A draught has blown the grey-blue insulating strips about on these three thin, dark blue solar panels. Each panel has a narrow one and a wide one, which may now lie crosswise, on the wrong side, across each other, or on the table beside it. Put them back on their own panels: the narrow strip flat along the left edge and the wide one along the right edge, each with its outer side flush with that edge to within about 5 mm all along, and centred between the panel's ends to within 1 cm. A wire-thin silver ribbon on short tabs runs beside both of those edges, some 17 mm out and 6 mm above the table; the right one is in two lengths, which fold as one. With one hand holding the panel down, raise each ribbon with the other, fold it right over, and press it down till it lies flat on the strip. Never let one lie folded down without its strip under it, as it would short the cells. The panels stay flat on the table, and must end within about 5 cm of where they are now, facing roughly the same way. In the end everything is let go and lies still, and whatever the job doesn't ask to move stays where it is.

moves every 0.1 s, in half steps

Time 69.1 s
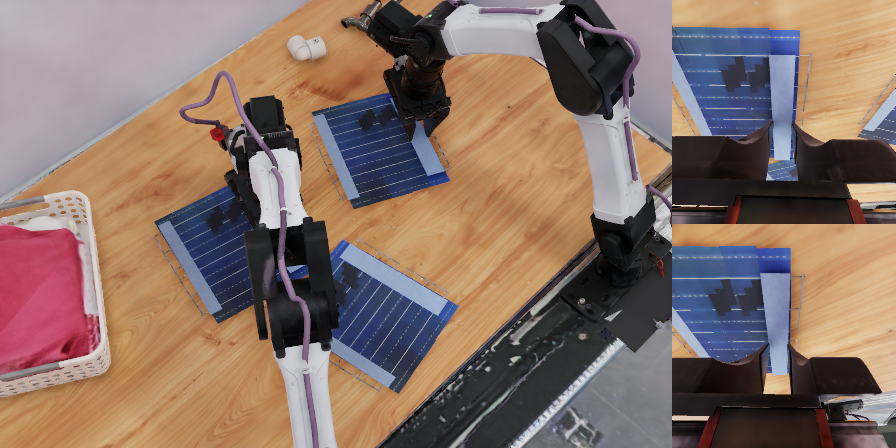C558 R526793480498598522595495531029 L463789429480591536584497554029

R499490504 L500480506
R499490504 L500482506
R499492504 L499486504
R499496501 L499490501
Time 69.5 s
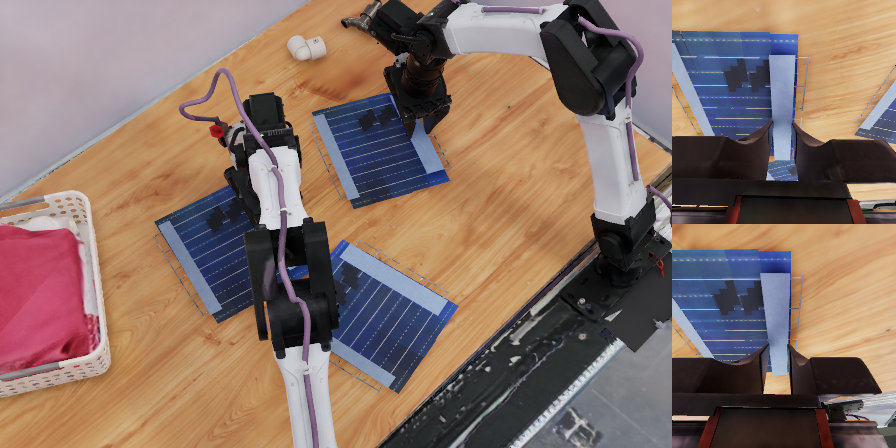C558 R526792480497597523595496531029 L463787429480591537584496554029

L499494501
hold
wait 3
R502504504 L503506506
R505508507500498500490 L503512511
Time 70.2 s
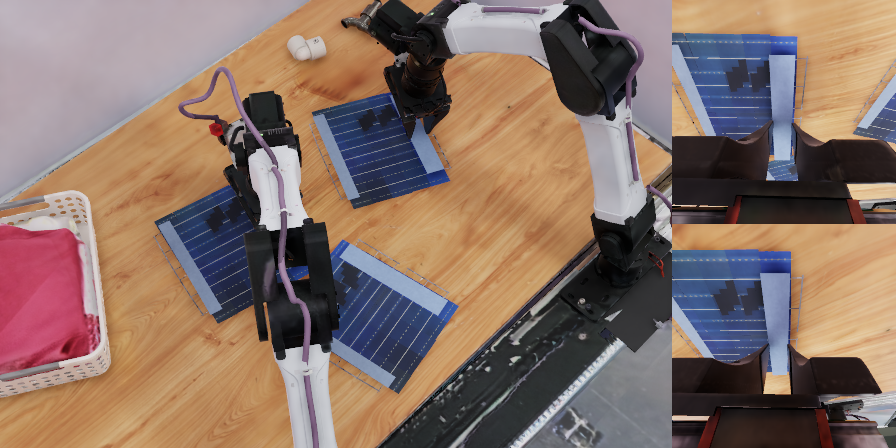C558 R526792481497597523595496531029 L463786430480590538584496554029

R507512507 L504514514
R506516505 L502524510
R504520501 L503538503
R506522497 L504546498493500499490
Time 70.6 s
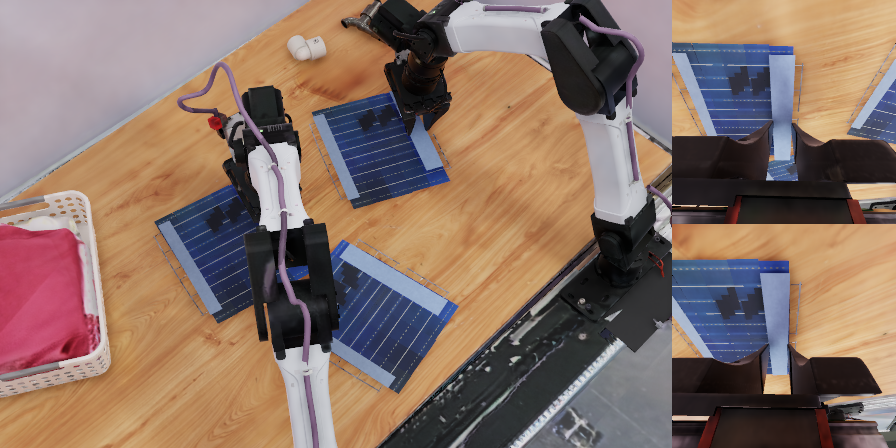C558 R526792482496597524595497530029 L462784431480589540584495554029

R507524493 L503548497493500499490
R508526491 L503550497493500499490
R510526492496498496490 L503550497493500499490
R510524492496498496490 L503550497493500499490
